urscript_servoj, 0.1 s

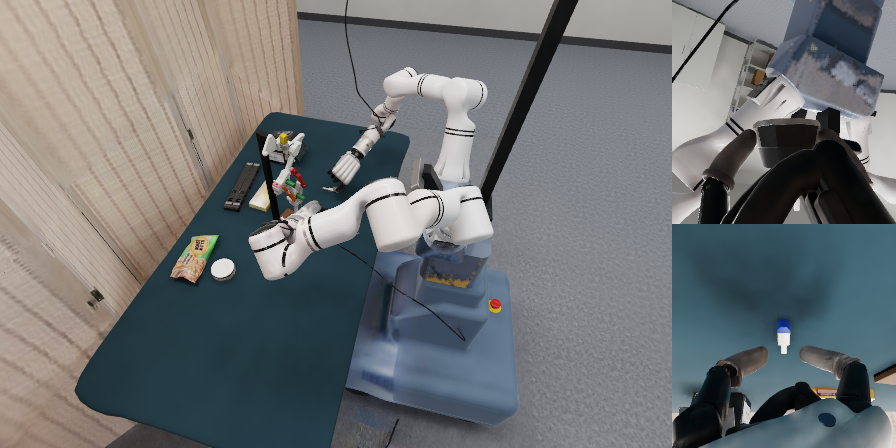R joints 49 -84 -26 -53 73 -76 156, 384 -239 40, 51 -4 -86, 8 100 0, 28, tips 14 94 120, 4 121 150, -8 77 94, -25 82 78, -43 76 77. L joints -66 -39 3 -61 -23 -89 72, 262 221 345, -88 -33 -34, 43 -86 -29, 49, tips 22 91 124, 44 132 144, 34 76 79, 51 74 70, 61 81 51. Camera 133 785 1053, 15 -63 -76, -97 -24 0
servoj([0.8558, -1.4709, -0.4557, -0.9214, 1.2754, -1.3198, 2.7213]) # right
rq_move(186) # right
set_thumb([0.014, 0.094, 0.120]) # right
set_index([0.004, 0.121, 0.150]) # right
set_middle([-0.008, 0.077, 0.094]) # right
set_ring([-0.025, 0.082, 0.078]) # right
set_little([-0.043, 0.076, 0.077]) # right
servoj([-1.1528, -0.6791, 0.0520, -1.0667, -0.4056, -1.5528, 1.2572]) # left
rq_move(131) # left
set_thumb([0.022, 0.091, 0.124]) # left
set_index([0.044, 0.132, 0.144]) # left
set_middle([0.034, 0.076, 0.079]) # left
set_ring([0.051, 0.074, 0.070]) # left
set_little([0.061, 0.081, 0.051]) # left

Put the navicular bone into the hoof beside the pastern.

servoj([0.8312, -1.5466, -0.4570, -0.7921, 1.2718, -1.3282, 2.7735]) # right
rq_move(185) # right
set_thumb([0.014, 0.095, 0.119]) # right
rq_move(255) # left
set_thumb([0.022, 0.090, 0.124]) # left
set_index([0.044, 0.131, 0.144]) # left
